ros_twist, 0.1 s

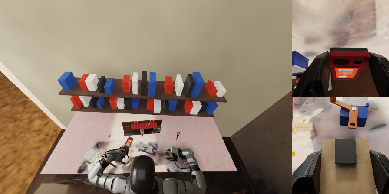R 223 -178 64, 8 79 -60, 99 -14 -5, 54. L 256 169 42, 57 -9 -82, 32 94 12, 47. Camera -69 12 1021, 70 1 -72, 4 -100 3

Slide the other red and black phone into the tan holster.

right_twist: {linear: {x: 0.007, y: 0.036, z: 0.010}, angular: {x: -0.01, y: -0.01, z: 0.20}}
right_gripper: {position: 0.042}
left_twist: {linear: {x: 0.022, y: -0.011, z: 0.007}, angular: {x: 0.06, y: -0.03, z: -0.17}}
left_gripper: {position: 0.035}
